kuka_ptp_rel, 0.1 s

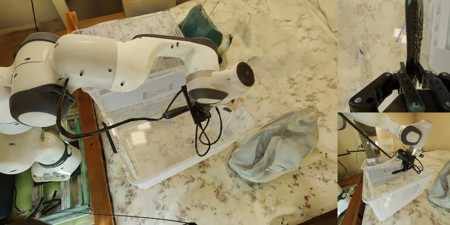R joints -10 25 5 -93 14 102 -17, 608 4 167, -22 28 -93, -11 95 31, 23. Camera 401 -362 908, 12 45 -89, 97 -26 0

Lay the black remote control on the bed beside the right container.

PTP_REL {A1 -1.11, A2 0.14, A3 -0.52, A4 2.66, A5 -0.20, A6 -2.61, A7 -0.94}
GRIP(0.4)
